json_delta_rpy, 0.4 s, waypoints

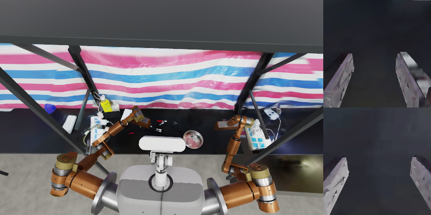R 481 -423 118, 26 0 -97, 12 -99 3, 44. L 493 179 51, 5 -7 -100, -32 -95 5, 30. Camera -132 -15 1280, 55 4 -83, 6 -100 0

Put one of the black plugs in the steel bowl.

{"right": {"position": {"x": 0.0, "y": -0.1, "z": 0.0}, "grip": 0.52}, "left": {"position": {"x": 38.7, "y": -99.5, "z": 6.0}, "rotation": {"roll": -0.2, "pitch": -6.1, "yaw": -28.2}, "grip": 0.34}}
